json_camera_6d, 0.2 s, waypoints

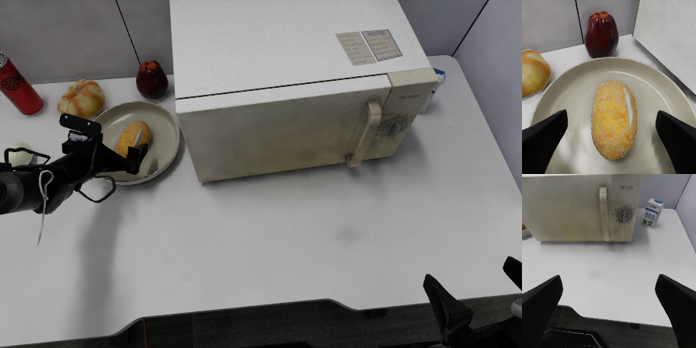R 259 126 441, -20 -50 84, 98 -17 13, 100. L -291 -64 749, 24 -41 88, 96 25 -14, 96. Camera 686, 0 -47 -88
{"right": {"position": [0.259, 0.126, 0.441], "rotation": [-0.075, -0.848, -0.524, 0.978, -0.165, 0.128], "gripper": 0.100}, "left": {"position": [-0.291, -0.064, 0.749], "rotation": [0.163, -0.878, -0.451, 0.957, 0.251, -0.143], "gripper": 0.096}}

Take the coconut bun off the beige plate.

{"right": {"position": [0.259, 0.126, 0.441], "rotation": [-0.075, -0.848, -0.524, 0.978, -0.165, 0.128], "gripper": 0.100}, "left": {"position": [-0.283, -0.069, 0.778], "rotation": [0.173, -0.879, -0.443, 0.955, 0.260, -0.142], "gripper": 0.090}}
